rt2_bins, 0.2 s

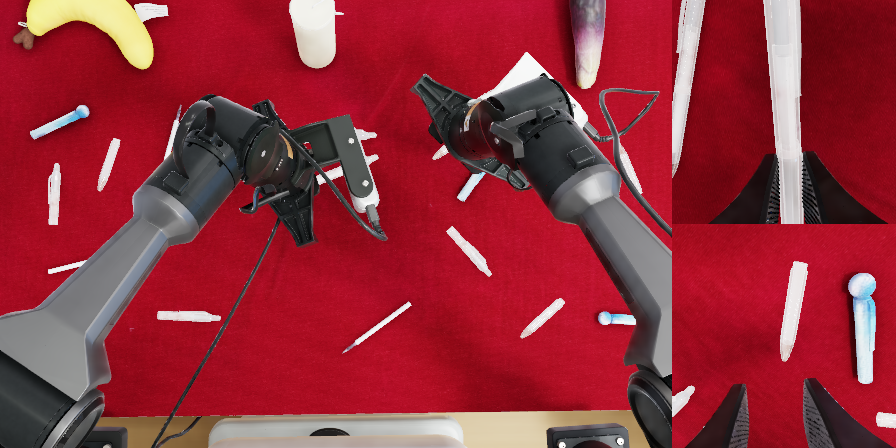R 394 -150 89, 10 9 -99, -68 -72 -14, 26. L 341 31 95, -7 -21 -97, -95 -29 13, 10. Camera 257 -10 853, 5 0 -100, -2 -100 -1

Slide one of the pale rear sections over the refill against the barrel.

0 135 120 114 120 141 114 188 140 129 118 143 118 113 255
